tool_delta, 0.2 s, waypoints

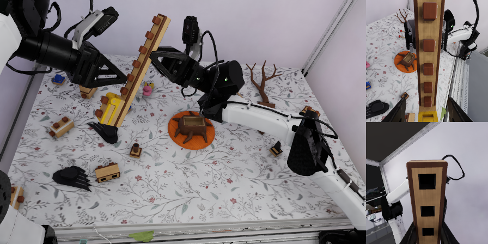R -16 335 453, -80 -54 -26, -48 33 81, 31. L -83 360 406, 83 51 24, 45 -36 -82, 54. Camera 699, 12 77 63, 99 -15 0

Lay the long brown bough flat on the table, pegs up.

R495504498499499501487 L499496500502499500501
